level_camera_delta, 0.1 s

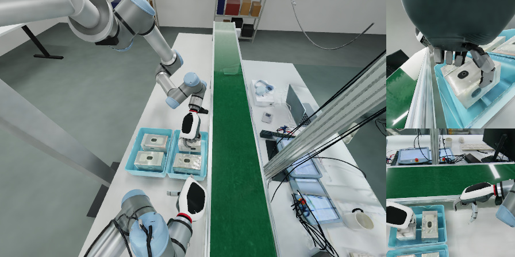R -50 696 165, -52 75 42, 82 30 49, 91, tips 38 56 200, 45 164 207, 32 113 125, 3 132 142, -23 143 119. L -6 801 490, 1 100 -3, 1 -3 -100, 76, tips -26 71 201, -32 161 208, -19 114 125, -3 124 104, 16 127 84. Camera 739, 0 81 59, 100 0 0

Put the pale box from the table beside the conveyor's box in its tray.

R500500500500500500505t500500500i500499500 L500530497500502500487t500499500i500501500
